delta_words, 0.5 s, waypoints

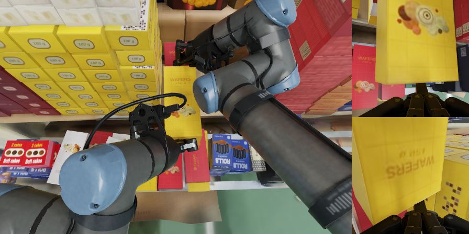R 8 479 386, -62 76 18, -78 -63 -2, 1. L 26 494 136, 41 83 38, 89 -46 2, 0. Camera 751, 1 92 39, 100 -1 0

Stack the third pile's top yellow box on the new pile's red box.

R left 1 down 1 away 34 tipaway 0 close 1 L left 1 up 1 away 37 tipaway 1 ccw 1
